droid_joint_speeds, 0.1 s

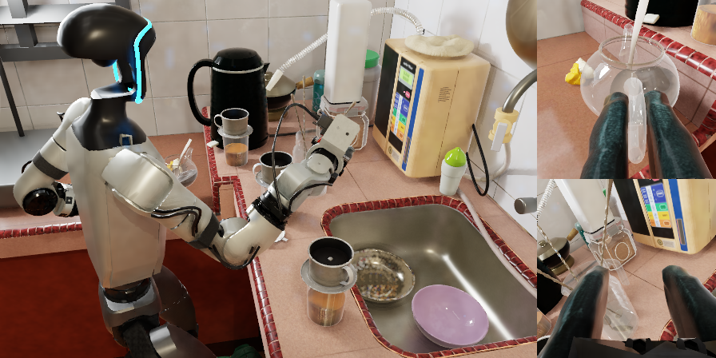R joints -42 -17 -16 -3 39 59 17, 420 -85 305, 81 57 -11, 50 -78 -38, 36. L joints 45 6 -3 -19 -15 -21 23, 150 283 115, 77 60 -21, 61 -79 0, 9. Camera -119 -733 738, 42 74 -53, 87 -50 0

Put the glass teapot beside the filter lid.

[0.00, 0.00, 0.00, 0.00, 0.00, 0.00, 0.00, 0.51, 0.55, 0.22, -0.12, -0.39, -0.07, -0.15, -0.37, 1.00]
